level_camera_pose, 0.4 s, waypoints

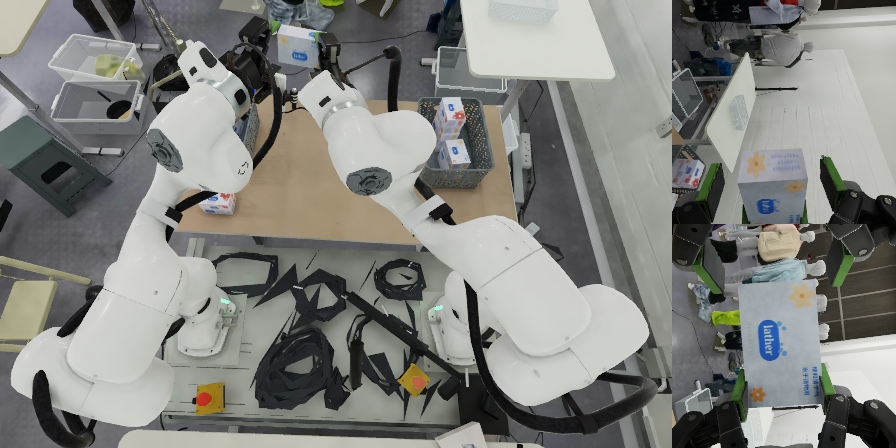R -35 505 614, -26 11 96, 10 -99 14, 55. L -119 499 624, 41 17 90, 11 -98 14, 81. Camera 1069, 0 91 42, 100 0 0
R491626404474511596510401514055 L470625406541517590511402514081

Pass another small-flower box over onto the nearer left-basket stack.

R492626404475511596510401514015 L475625408541517590510402514082
